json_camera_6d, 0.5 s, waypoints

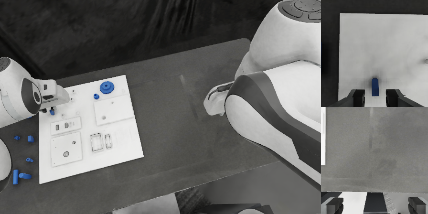R 201 -2 525, 3 46 89, 96 -27 11, 77. L -446 8 820, 1 43 90, 96 -25 11, 24. Camera 790, -1 -43 -90
{"right": {"position": [0.201, -0.002, 0.525], "rotation": [-0.292, -0.846, 0.447, 0.956, -0.271, 0.112], "gripper": 0.077}, "left": {"position": [-0.446, 0.008, 0.820], "rotation": [-0.278, -0.864, 0.420, 0.960, -0.254, 0.113], "gripper": 0.024}}

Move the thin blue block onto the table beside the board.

{"right": {"position": [0.201, -0.002, 0.525], "rotation": [-0.292, -0.846, 0.447, 0.956, -0.271, 0.112], "gripper": 0.078}, "left": {"position": [-0.446, 0.014, 0.837], "rotation": [-0.284, -0.865, 0.414, 0.959, -0.260, 0.115], "gripper": 0.024}}
